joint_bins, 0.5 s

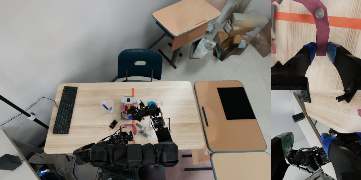R joints 22 11 -18 88 78 -33 -79, 280 41 232, 2 86 -50, -18 -49 -85, 42. L joints -9 -42 67 102 1 -11 34, 180 45 56, 33 -41 -85, -94 -14 -30, 18. Camera -113 7 1295, 49 -2 -87, -2 -100 1

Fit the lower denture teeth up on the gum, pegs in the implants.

128 128 128 128 128 128 128 118 153 117 118 107 138 185 37 0
